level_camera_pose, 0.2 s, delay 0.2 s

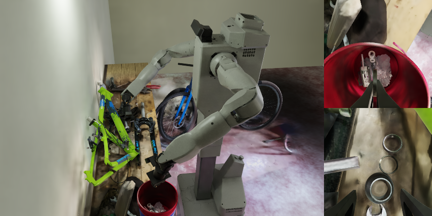R -252 1290 1651, 6 81 -59, -97 -9 -23, 56. L -34 1101 952, -22 94 24, 84 6 55, 5. Camera 1332, 0 56 83, 100 0 0
R437822663506581441403491477056 L491775488478594524584506555005

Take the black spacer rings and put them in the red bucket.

R437822663506581441403491477057 L493790483478594525583505555000
